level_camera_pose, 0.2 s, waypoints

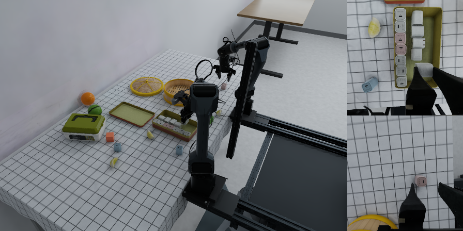R 329 796 1421, 17 96 23, 83 -2 -55, 54. L 64 794 1006, -27 95 16, 53 0 85, 34. Camera 875, 0 61 79, 100 -1 0
R582699605517596523583498445054 L516698502473595516553500585034

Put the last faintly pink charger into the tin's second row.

R583701606516596524582501443054 L516698501473595516553501585022
